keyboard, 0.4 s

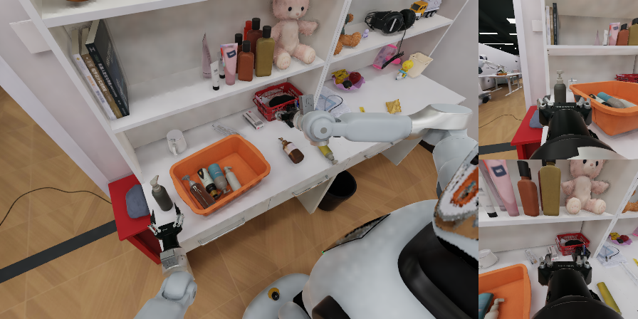R 187 627 748, -19 50 85, 97 -4 24, 65. L -284 777 372, -36 9 93, 93 1 36, 80. Camera 895, 0 79 61, 100 0 0

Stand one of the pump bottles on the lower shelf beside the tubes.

L> d1 f25 s2 i1 q1 l1
